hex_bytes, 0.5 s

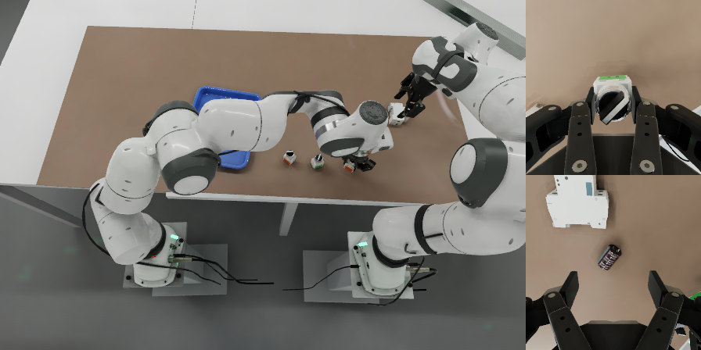R 475 898 639, -26 97 0, -5 -1 -100, 78. L 304 961 447, 11 99 6, 77 -5 -64, 37. Camera 1022, 0 92 39, 100 0 0

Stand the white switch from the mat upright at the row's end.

9E97178C98369AB8371C57D87FA90980880C804FFD
